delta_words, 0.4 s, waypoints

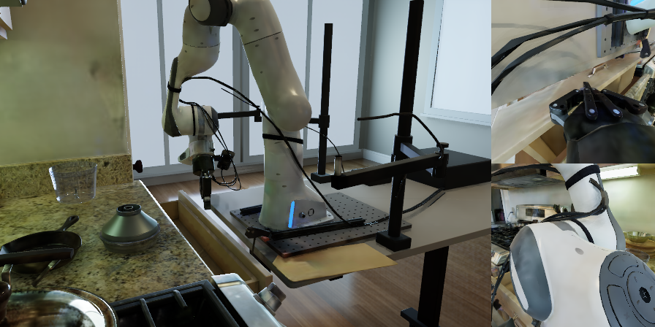R -125 460 1241, 13 82 -56, 18 -57 -80, 0. Camera 416, 0 25 97, 100 0 0

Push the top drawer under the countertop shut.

R left 4 down 4 away 7 tipaway 1 tipright 1 open 1
